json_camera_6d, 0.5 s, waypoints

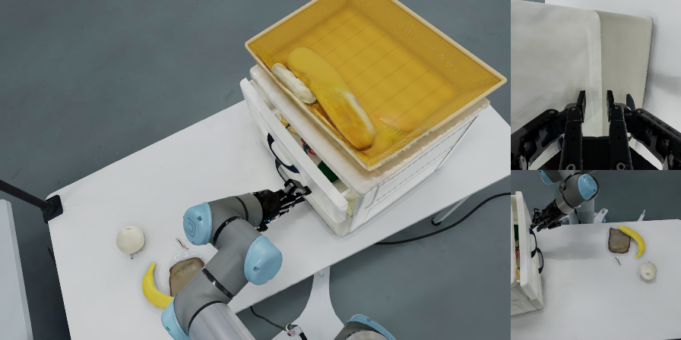R 113 60 898, 73 -16 66, -42 65 63, 28. Camera 1053, -15 -39 -91
{"arm": {"position": [0.113, 0.060, 0.898], "rotation": [0.531, 0.741, -0.411, -0.424, 0.652, 0.628], "gripper": 0.028}}

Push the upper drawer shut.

{"arm": {"position": [0.119, 0.056, 0.899], "rotation": [0.532, 0.741, -0.410, -0.422, 0.652, 0.630], "gripper": 0.028}}
